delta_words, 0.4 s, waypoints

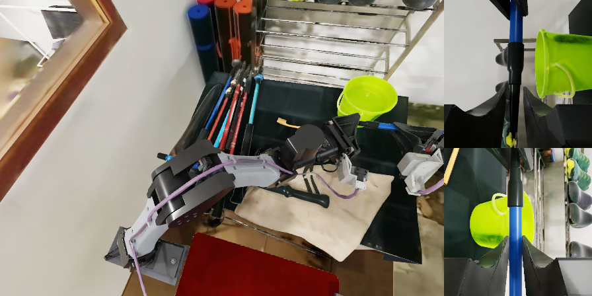R 364 489 262, -64 24 73, 12 -91 40, 14. L 278 488 294, 95 0 32, -1 100 1, 19. Camera 644, -12 89 44, 99 13 0

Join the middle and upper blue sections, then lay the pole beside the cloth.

R right 0 tipaway 0 close 14 L left 1 down 1 away 1 cw 1 open 27
